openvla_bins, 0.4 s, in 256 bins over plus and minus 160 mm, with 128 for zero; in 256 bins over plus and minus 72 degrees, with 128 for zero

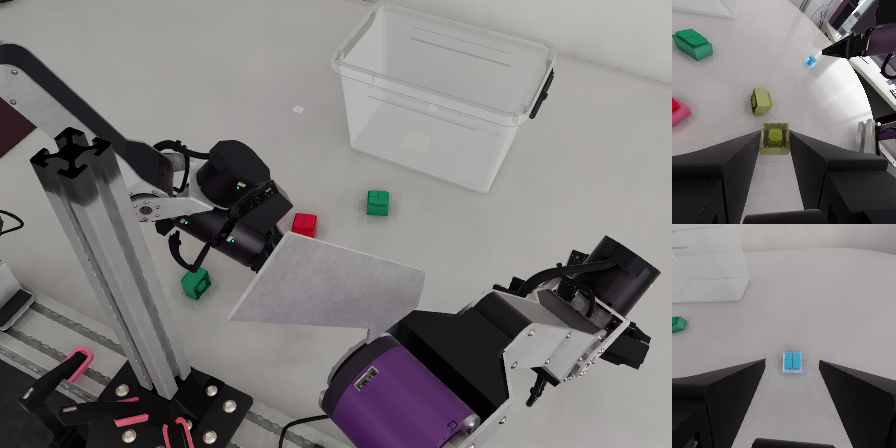R 271 108 775, 31 3 95, 89 35 -30, 67. L -36 68 839, 73 48 49, 29 43 -85, 31. Camera 735, 0 -64 -76

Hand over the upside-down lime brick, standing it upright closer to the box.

94 108 124 138 121 132 195 134 92 116 69 107 122 0
